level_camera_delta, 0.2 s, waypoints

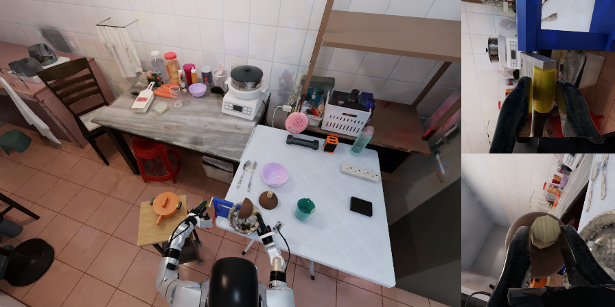R 107 917 411, -33 -23 91, 16 94 29, 26. L -136 928 469, 45 27 85, -8 96 -26, 21. Camera 1034, -1 76 65, 100 2 0

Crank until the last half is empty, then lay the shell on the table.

R486499500500495501474 L523523521491504504479
